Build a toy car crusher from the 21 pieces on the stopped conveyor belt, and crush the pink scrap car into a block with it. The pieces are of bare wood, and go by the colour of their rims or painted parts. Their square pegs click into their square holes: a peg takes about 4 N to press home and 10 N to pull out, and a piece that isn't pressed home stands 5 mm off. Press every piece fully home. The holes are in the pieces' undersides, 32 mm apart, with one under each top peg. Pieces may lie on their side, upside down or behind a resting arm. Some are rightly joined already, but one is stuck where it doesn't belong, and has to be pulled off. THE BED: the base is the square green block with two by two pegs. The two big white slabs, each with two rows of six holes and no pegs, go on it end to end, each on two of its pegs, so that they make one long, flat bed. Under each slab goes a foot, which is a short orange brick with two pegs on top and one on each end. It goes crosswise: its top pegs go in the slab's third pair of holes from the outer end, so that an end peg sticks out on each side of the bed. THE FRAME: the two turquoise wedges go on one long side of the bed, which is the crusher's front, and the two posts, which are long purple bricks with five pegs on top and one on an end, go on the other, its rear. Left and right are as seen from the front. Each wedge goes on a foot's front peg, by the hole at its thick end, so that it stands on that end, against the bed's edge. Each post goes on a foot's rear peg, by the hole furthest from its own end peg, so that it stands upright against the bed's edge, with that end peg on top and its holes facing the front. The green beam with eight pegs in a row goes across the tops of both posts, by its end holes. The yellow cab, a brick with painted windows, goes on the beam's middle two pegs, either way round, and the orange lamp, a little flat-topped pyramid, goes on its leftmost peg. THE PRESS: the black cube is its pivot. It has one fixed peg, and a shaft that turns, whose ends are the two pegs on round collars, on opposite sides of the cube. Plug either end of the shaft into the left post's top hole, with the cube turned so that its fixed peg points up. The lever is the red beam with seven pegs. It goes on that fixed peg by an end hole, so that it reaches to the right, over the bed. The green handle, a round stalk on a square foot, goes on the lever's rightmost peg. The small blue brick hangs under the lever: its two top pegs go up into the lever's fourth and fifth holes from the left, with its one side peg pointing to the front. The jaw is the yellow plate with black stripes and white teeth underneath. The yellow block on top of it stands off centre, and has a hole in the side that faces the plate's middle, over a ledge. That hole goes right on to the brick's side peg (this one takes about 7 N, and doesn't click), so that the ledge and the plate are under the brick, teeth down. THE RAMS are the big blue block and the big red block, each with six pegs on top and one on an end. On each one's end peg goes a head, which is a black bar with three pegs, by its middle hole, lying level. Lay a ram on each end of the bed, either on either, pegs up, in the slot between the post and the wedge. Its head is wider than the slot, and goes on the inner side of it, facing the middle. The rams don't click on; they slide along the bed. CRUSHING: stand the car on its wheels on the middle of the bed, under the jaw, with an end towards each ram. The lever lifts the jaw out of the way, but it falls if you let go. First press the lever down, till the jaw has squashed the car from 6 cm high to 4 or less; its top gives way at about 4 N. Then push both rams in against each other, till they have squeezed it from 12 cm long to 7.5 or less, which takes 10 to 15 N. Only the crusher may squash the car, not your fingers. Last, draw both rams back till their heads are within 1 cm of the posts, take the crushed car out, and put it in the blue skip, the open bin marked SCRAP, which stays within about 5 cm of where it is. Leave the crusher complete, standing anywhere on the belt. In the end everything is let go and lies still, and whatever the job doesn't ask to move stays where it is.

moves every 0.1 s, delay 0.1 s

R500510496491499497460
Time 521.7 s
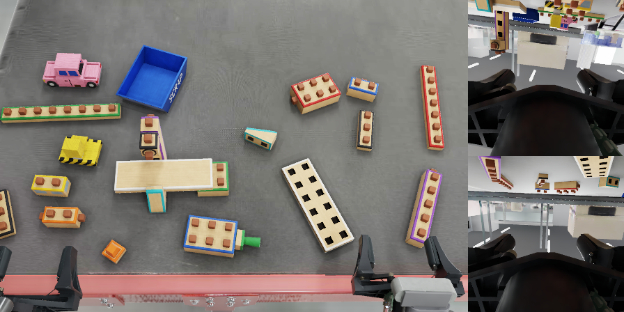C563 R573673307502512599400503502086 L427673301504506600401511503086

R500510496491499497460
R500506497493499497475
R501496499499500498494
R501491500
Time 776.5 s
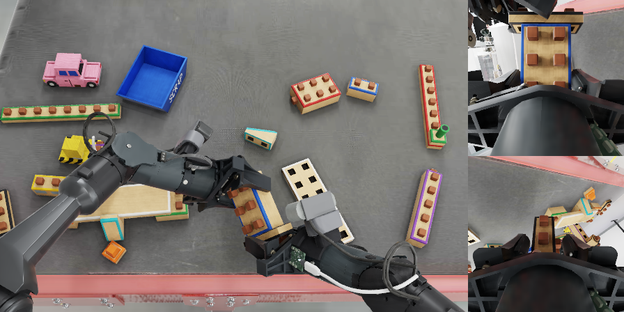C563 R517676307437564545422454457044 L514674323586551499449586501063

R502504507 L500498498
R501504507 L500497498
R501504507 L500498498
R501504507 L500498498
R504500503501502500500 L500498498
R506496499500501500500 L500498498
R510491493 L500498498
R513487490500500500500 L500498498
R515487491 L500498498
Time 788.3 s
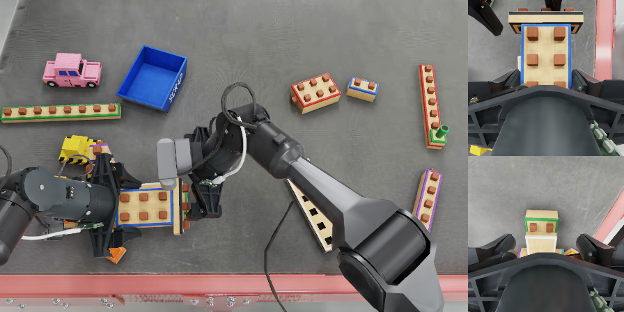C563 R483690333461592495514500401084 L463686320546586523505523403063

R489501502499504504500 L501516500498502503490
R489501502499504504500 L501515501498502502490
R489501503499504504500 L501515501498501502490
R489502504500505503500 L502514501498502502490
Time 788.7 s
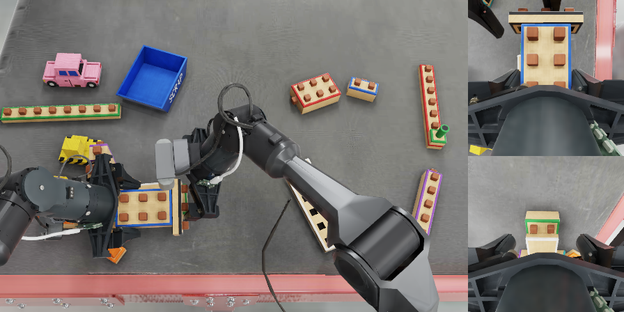C563 R482692333461592494513499401085 L463686320546586523504523403063

R490500503500505503500 L502514500498502502490
R491498502500504504500 L503514500498502502490
R492496501500503504500 L503514500497502502490
R492495501501503504500 L503514500497502502490
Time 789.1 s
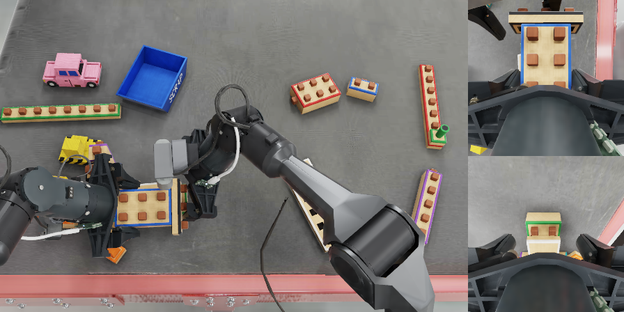C563 R482693334462592494512498401085 L463686320545586523504523403063

R492495501501503504500 L503514500497502502490
R492495501501503504500 L503514500497502502490
R492495501501503504500 L503514500497502502490
R492495501500504504500 L503513500498501502490
R492494500500504504500 L502512499
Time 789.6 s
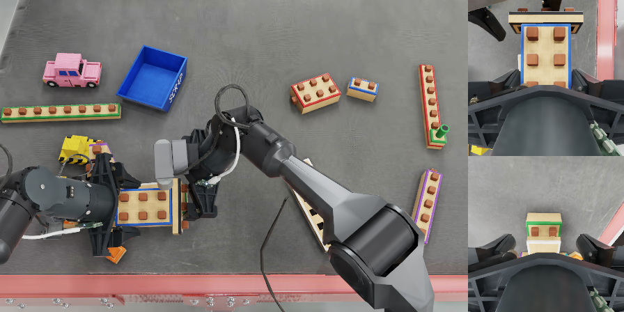C563 R482694334462592494513499401085 L463687320545586523503524403063

R491493500500504504500 L501511498497500501490
R490492499500504504500 L501511497497500501490
R490491499500504504500 L500510497497500501490
R490491499500504505500 L500509497
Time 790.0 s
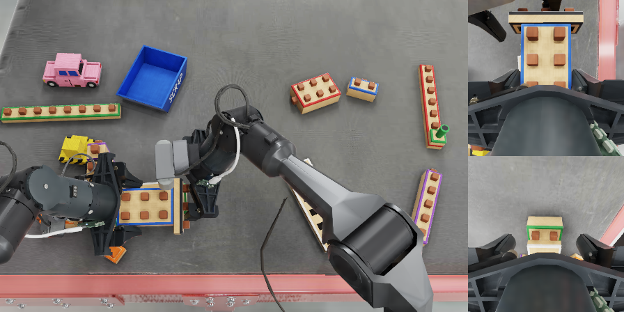C563 R483695334462592494513498401085 L463687321545586523503524403063

R490490499500504505500 L500509497
R490490499501504505500 L500509497
R490490499501504505500 L500509497
R490490499500504505500 L500509497
R489489500501505505500 L499508497
R489488500501505505500 L499506497
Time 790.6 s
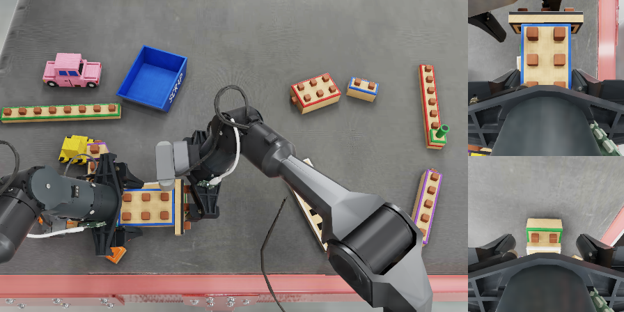C563 R483696334463593493513498401085 L464688321545587522502524403063

R489487500501505506500 L499504497
R488485500501505506500 L498503498
R488485500501505506500 L498503498
R488485500501505506500 L498503498
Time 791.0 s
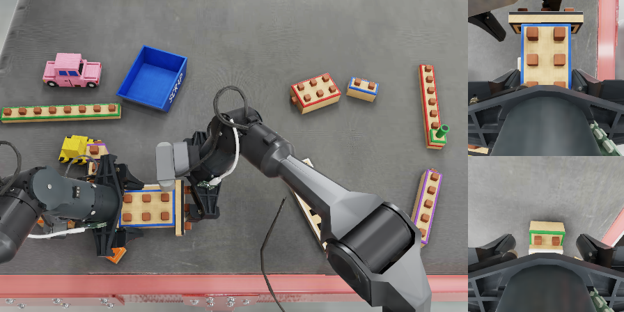C563 R483696334464593493513498401085 L464689320545587522503523403063

R488485500501505506500 L498503498
R488485500501505506500 L498502498
R489486500501504506500 L498502498
R489486500501504506500 L499502498
R489486500501504506500 L499502498
R489485500501504506500 L498502498
R489486500501504506500 L498502498
R489486500501504506500 L499502498
R489486500501504506500 L499502498
R489486500501504506500 L498502498
R489486500501504506500 L498502498
R489485500501504506500 L499502498
R490486500501504505500 L499502498
R490486499501504505500 L499502498
R490486499501504505500 L499502498
R490486499501504505500 L499502498
R490486499501503505500 L499502498
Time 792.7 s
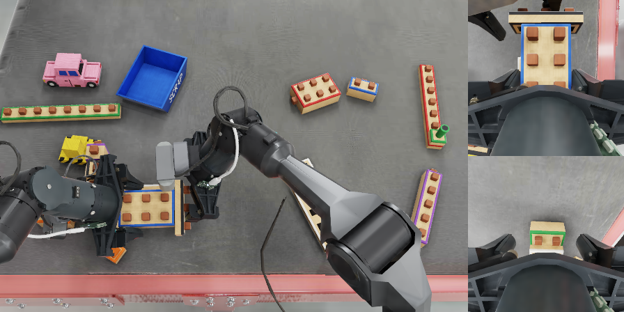C563 R483696334464593493512497401085 L464689320545587522504523403063

R490486499501503505500 L499502498
R490486499501503505500 L499502498
R490486499501503505500 L499502498
R490486499501503505500 L499502498
R490486499501503505500 L499502498
R490486499501503505500 L499502498
R490486499501503505500 L499502498
R490486499501503505500 L499502498
R490486499501503505500 L499502498
R490486499501503505500 L499502498
R490486499501503505500 L499502498
R490486500501503505500 L499502498
R490486499501503505500 L499502498
R490486499501503505500 L499502498
R490486499501503505500 L499502498
R490486499501503505500 L499502498
R490486499501503505500 L499502498
R490486499501503505500 L499502498
R487491499501504505500 L499502498
R485497499501505505500 L499502498
R481505499501506506500 L499502498
R479510499502506506500
R480508500502506505500 L502498499
